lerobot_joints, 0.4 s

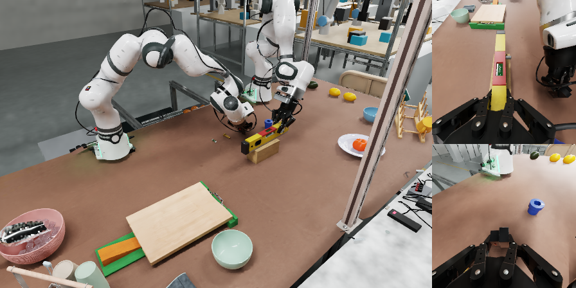R joints 47 40 17 -107 65 151 -122, 244 122 39, -36 57 -74, 84 54 1, 44. L joints -27 17 -8 -130 -66 153 115, 460 153 117, 2 -57 -82, -100 -1 -2, 33. Camera 1270 -850 857, -67 51 -55, 61 79 -1
{"right_j1.pos": 46.5, "right_j2.pos": 40.4, "right_j3.pos": 17.1, "right_j4.pos": -106.7, "right_j5.pos": 65.3, "right_j6.pos": 150.6, "right_j7.pos": -121.7, "right_grip.pos": 49, "left_j1.pos": -26.6, "left_j2.pos": 16.8, "left_j3.pos": -8.1, "left_j4.pos": -130.1, "left_j5.pos": -66.5, "left_j6.pos": 152.9, "left_j7.pos": 114.6, "left_grip.pos": 37}

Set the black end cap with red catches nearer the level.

{"right_j1.pos": 45.3, "right_j2.pos": 42.7, "right_j3.pos": 18.5, "right_j4.pos": -104.7, "right_j5.pos": 68.8, "right_j6.pos": 150.9, "right_j7.pos": -123.9, "right_grip.pos": 5, "left_j1.pos": -26.6, "left_j2.pos": 16.8, "left_j3.pos": -8.1, "left_j4.pos": -130.1, "left_j5.pos": -66.5, "left_j6.pos": 152.9, "left_j7.pos": 114.6, "left_grip.pos": 0}
